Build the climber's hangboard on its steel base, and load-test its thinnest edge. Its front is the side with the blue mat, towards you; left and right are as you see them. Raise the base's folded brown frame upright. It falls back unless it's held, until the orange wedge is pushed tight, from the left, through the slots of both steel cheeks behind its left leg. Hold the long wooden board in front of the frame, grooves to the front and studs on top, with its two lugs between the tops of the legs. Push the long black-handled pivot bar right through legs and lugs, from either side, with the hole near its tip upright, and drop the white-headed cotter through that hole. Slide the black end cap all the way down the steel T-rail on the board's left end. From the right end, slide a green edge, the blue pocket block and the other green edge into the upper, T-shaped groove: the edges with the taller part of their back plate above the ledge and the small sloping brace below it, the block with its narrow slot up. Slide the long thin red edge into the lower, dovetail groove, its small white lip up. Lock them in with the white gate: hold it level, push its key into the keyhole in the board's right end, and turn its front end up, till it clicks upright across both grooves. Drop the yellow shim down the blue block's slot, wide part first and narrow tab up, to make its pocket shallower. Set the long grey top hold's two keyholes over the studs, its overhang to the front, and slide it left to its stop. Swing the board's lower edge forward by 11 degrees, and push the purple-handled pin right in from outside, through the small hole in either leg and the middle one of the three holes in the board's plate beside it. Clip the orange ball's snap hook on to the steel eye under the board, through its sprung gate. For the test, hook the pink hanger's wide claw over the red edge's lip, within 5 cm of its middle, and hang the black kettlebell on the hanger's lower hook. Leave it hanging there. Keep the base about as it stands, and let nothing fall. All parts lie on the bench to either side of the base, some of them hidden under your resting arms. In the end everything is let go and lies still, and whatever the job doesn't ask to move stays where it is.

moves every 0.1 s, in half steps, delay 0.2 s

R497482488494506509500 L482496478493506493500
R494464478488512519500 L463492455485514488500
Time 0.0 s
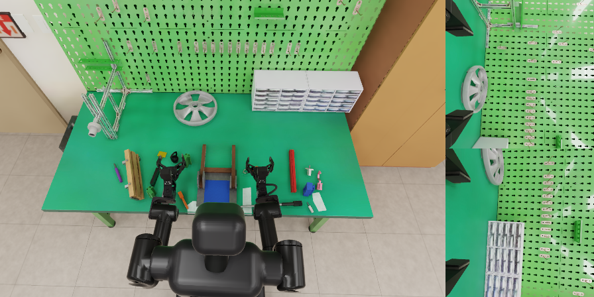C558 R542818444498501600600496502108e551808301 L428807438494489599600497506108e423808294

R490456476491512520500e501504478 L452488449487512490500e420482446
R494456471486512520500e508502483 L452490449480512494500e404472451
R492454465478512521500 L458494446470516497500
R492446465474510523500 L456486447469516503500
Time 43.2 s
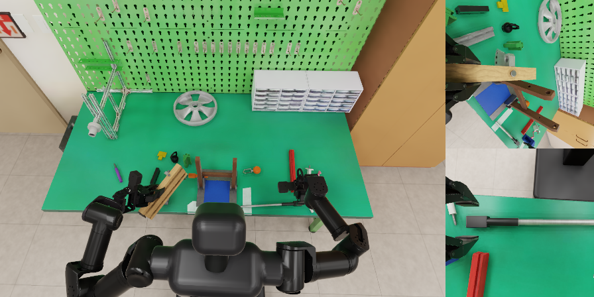C558 R593846390498600497494502600048e613769309 L426800382559558556576483438028e376779277

L552492494501524506490
L554492500501524506490
L564490505501528506490
L553490505502524503490
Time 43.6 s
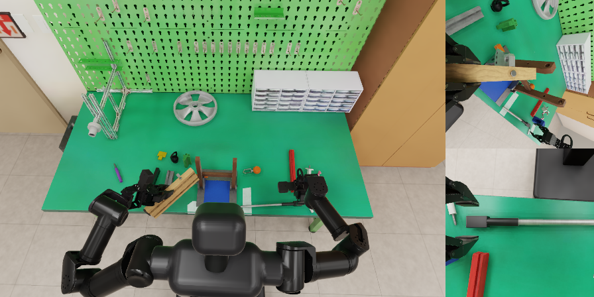C558 R593846390498600497494502600048e613769309 L436799381565560546566486426028e372775283

L548490510503524505490
L559492515502528508490
L549492515503524505490
L549488519503524505490
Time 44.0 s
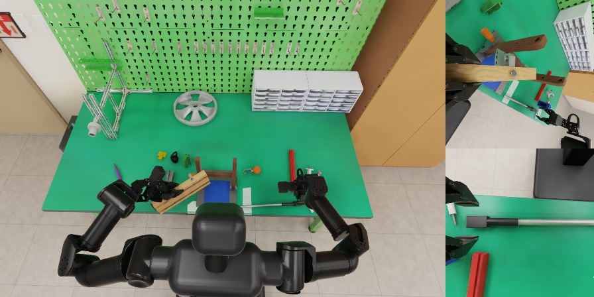C558 R593846390498600497494502600048e613769309 L448797381570562534551489414028e369770294

L559490520502528508490
L553488517503524505490
L555484520505524504490
L562486521503528505490
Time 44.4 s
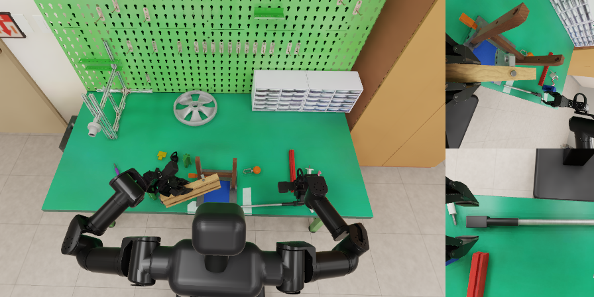C558 R593846390498600497494502600048e613769309 L459795383573565521534492406028e370766310

L557486517502524503490
L556486519505522504490
L555490518503524505490
L556490515502524503490
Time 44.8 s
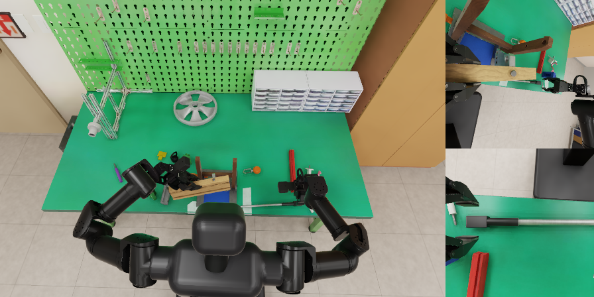C558 R593846390498600497494502600048e613769309 L470793386573567509517495402028e376767323

L533492512501512502490
L526494512501510502490
L525496510502512503490
L530496510502512503490
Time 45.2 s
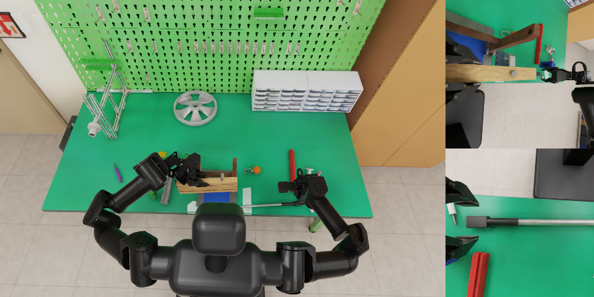C558 R593846390498600497494502600048e613769309 L478791387572569500503496400028e382766333

L524496509501508502490
L520498509500506500490
L517498508500506500490
L517498508501506502490
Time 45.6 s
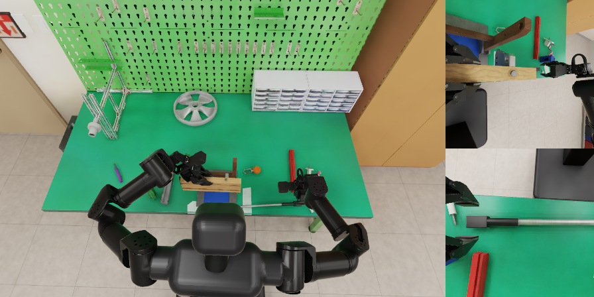C558 R593846390498600497494502600048e613769309 L482791388571570495496497400028e386765338

L519498507501506502490
L516498507501506502490
L510500505
L505500504
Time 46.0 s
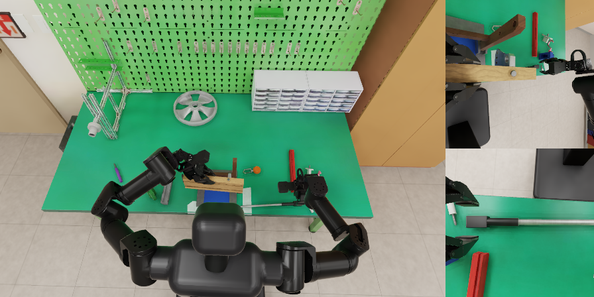C558 R593846390498600497494502600048e613769309 L485790389570571491491497400028e388764341

L502502503
L502502503
L502502503
L502502503
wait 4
R503526501500498496500
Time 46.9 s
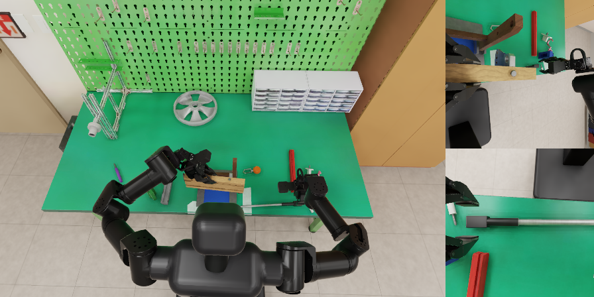C558 R593846390498600497494502600048e612770309 L486790390570571491490497401028e389764342

R506554501499498494500
R499558498
R499546498499500498500
R500536500
R500536496
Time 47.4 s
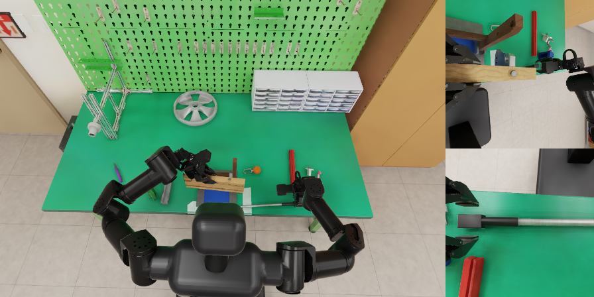C558 R594856390501600497493503600048e610773311 L486790390570571491490497401028e389764342

R500522496500500500465
R500510496499500498465
R500504500500498500474
R499504498500498500488
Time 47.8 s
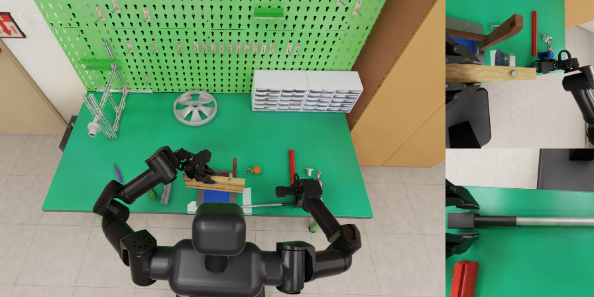C558 R594860390502600497493503600026e608775311 L486790390570571491490497401028e389764342

R499502498500500500487
R499502498500500500487
R499484498
R499464498
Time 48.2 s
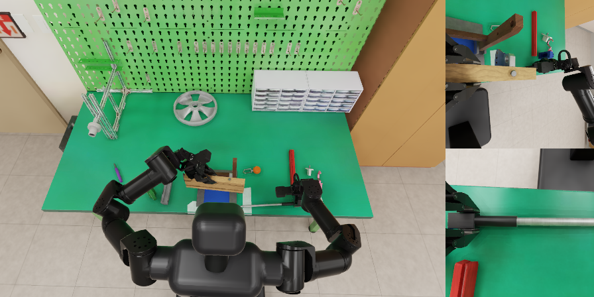C558 R594860390502600497493503600026e609775311 L486790390570571491490497401028e389764342

R503438501
R505424504
R503448505
R501478506
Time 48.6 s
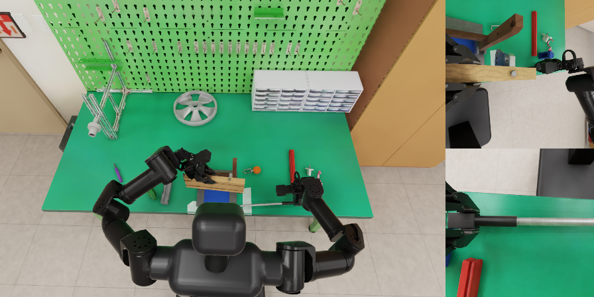C558 R593852389501600496492504600026e610772310 L486790390570571491490497401028e389764342

R501496502
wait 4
R499482514515502498490
R498466527531502497490
R496460528537502496490
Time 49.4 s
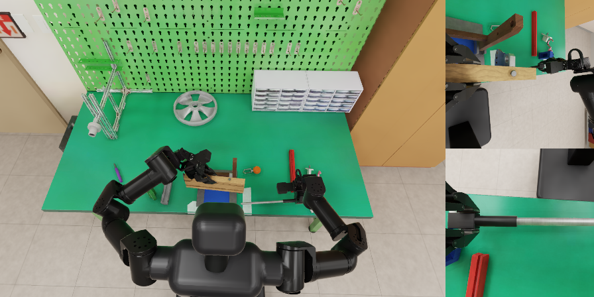C558 R594847391502600499493501600026e612770309 L486790390570571491490497401028e389764342

R497462523535502495490
R495462522535500495490
R497462523535502495490
R496462521535502495490
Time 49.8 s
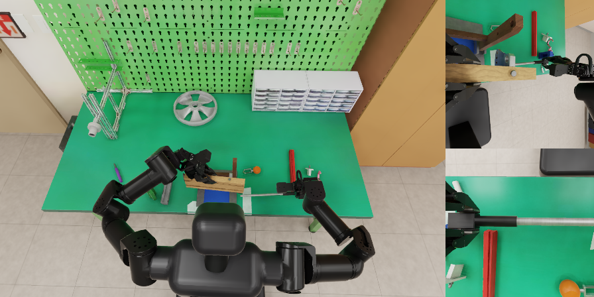C558 R593839398505597525495476597026e616767303 L486790390570571491490497401028e389764342

R496462521536500497490
R499460517536500497490
R500460512534502498490
R499460510534502498490
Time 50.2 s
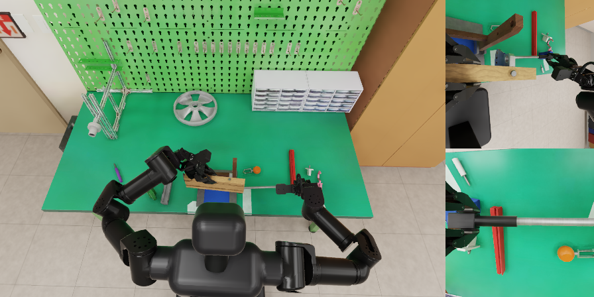C558 R592828404508585553495448585026e619763297 L486790390570571491490497401028e389764342

R501458509535500500490
R503458505533500501490
R506456501533500501490
R504456500533500501490
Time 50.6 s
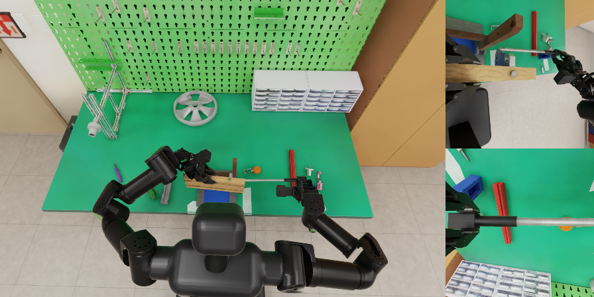C558 R593820408508570571496429570026e621759293 L486790390570571491490497401028e389764342

R506456499533500501490
R505456497533498501490
R505458497533498501490
R503462498533498501490
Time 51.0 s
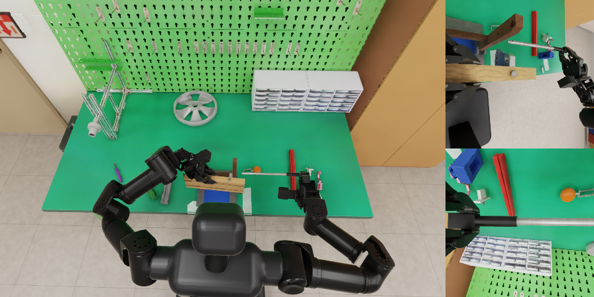C558 R594808410508549587497413549026e623753288 L486790390570571491490497401028e389764342

R502462499534500502490
R504460502534498505490
R501456506534498505490e492522479
R504454507535498504490e492524486
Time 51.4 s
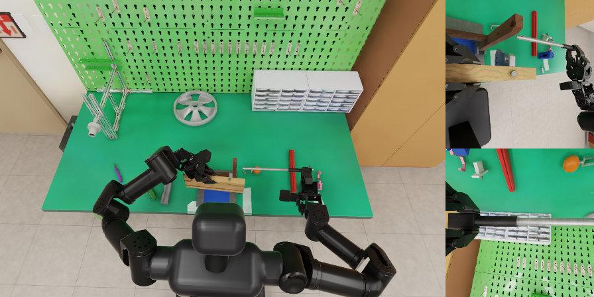C558 R594798410506525597497403525026e622755283 L486790390570571491490497401028e389764342

R499454510537496503490
R501474506523498503490
R501494502506500501490
hold
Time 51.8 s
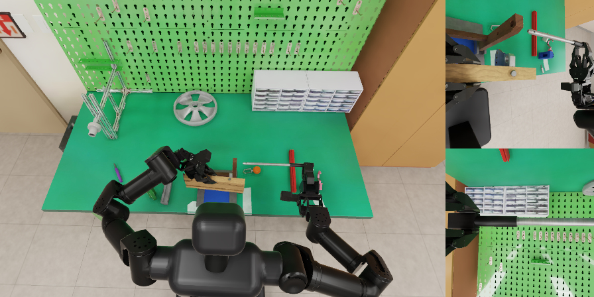C558 R594789412503501600500400501026e620759280 L486790390570571491490497401028e389764342

hold
hold
hold
L500500512
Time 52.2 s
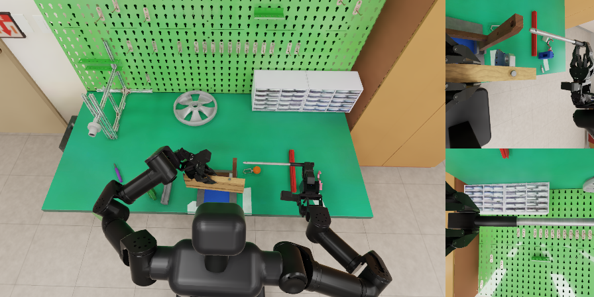C558 R594789412503500600500400500026e620760280 L486790390570571491490497401028e389764342

L499500522
L500498519
L499496514
L501496513
L501496509
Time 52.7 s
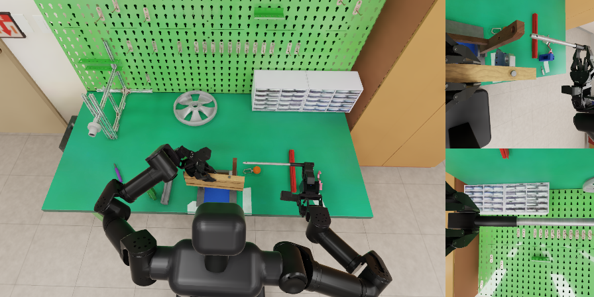C558 R594789412503500600500400500026e620760280 L486791393569571491490497401028e390763343

L496498505
L490498504
L493498507
L496498509502496499490
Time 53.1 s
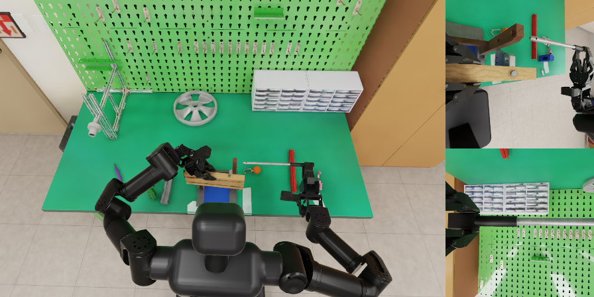C558 R594789412503500600500400500026e620760280 L486790395570571491490497401028e391763343

L500498512502492499490
L500498512500492500490
L499498510
L497498507
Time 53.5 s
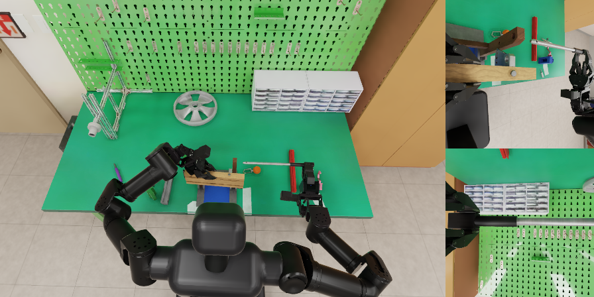C558 R594789412503500600500400500026e620760280 L486790396570571493492497400028e391763343

L496498505
L498498504
L498498504
L496498505
L498498504
L498498504
L498498504
L498498504
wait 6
L499500503
L499500506501498502490
hold
hold
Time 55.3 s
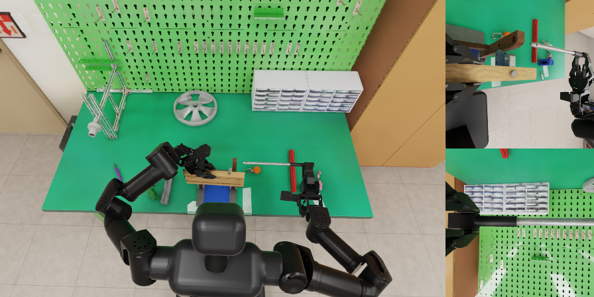C558 R594789412503500600500400500026e620760280 L486790397570571494494497400028e391763344

hold
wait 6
L502500508
L502500518501498502490
L502498527
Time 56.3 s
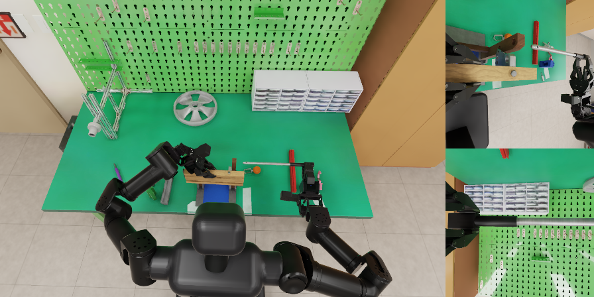C558 R594789412503500600500400500026e620760280 L486790398570572495495498400028e392763344

L502498529
L501498528
L500500523
L501500521
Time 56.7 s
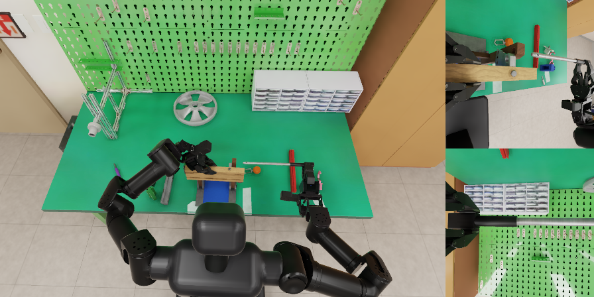C558 R594789412503500600500400500026e620760280 L486790403569572496496498400028e394762346

L502498518
R491500501 L501498509
R483500499
R477500497
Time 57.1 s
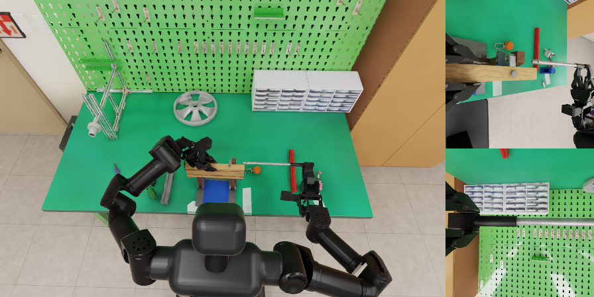C558 R594789412503500600500400500026e620760280 L486790407569572496496498400028e395762348

R480502498498502501490
R483502499
R482498502
R484500501
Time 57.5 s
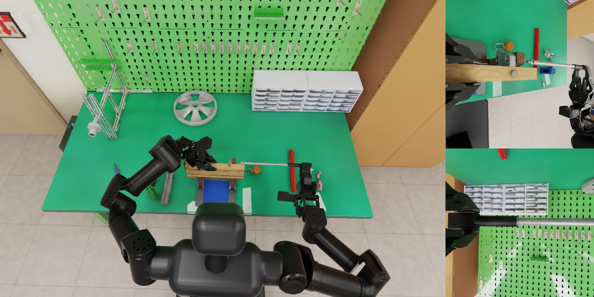C558 R590789411504501600499400501026e620762281 L486790407569572496496498400028e395762348

R484500501
R488500500
R494500501
hold
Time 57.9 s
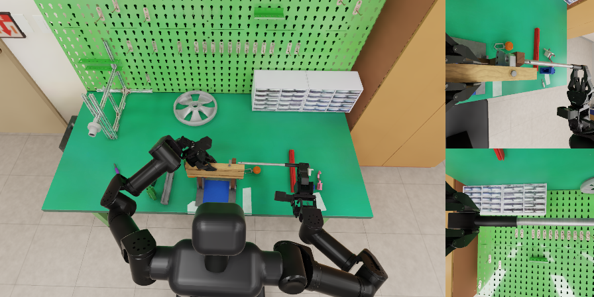C558 R587789411504501600500400501026e619764282 L486790407569572496496498400028e395762348

hold
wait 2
R497502499497502499490
R493502497
R487498498
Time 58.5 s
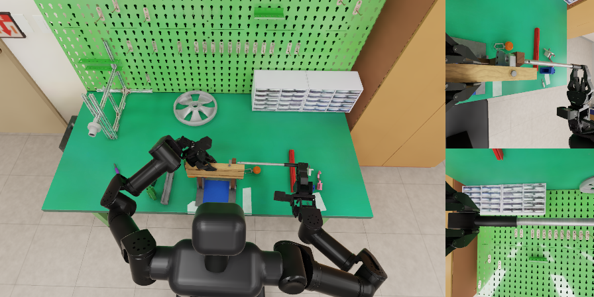C558 R587789411504501600500400501026e619764282 L486790407569572496496498400028e395762348

R487498498
R488498500
R487500501
R491500501
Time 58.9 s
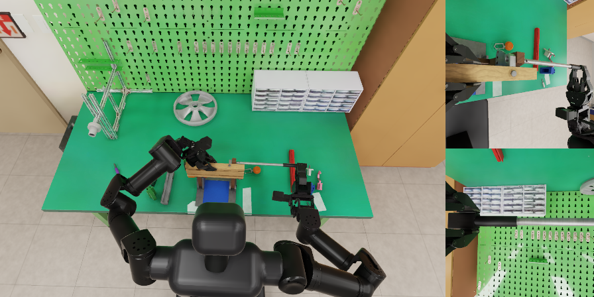C558 R585789411505502600499400502026e618765282 L486790407569572496496498400028e395762348

R496500500
hold
hold
R493500500
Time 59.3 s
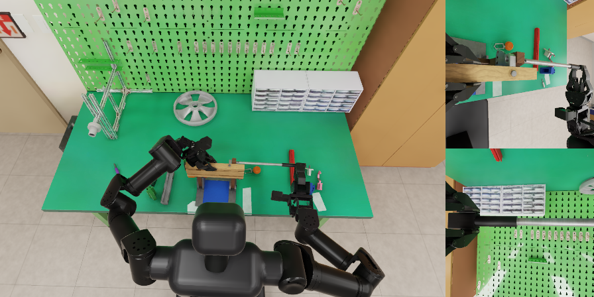C558 R584789411505502600499400502026e618766283 L486790407569572496496498400028e395762348

R490500499
R488502500
R487502501
R486502499
R487502498
